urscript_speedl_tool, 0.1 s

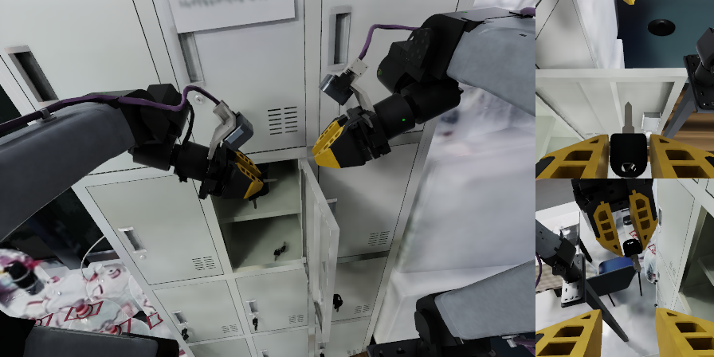R 67 188 340, -90 44 0, 7 16 98, 30. L -45 232 347, 86 50 12, 12 3 -99, 21. Camera 727, -6 56 83, 100 10 0

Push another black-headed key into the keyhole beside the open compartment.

speedl(in_tool([0.018, 0.037, 0.007, -0.05, 0.04, -0.25]), a=5) # right
rq_move(174) # right
speedl(in_tool([-0.079, -0.018, -0.030, 0.22, -0.02, -0.02]), a=5) # left
rq_move(255) # left
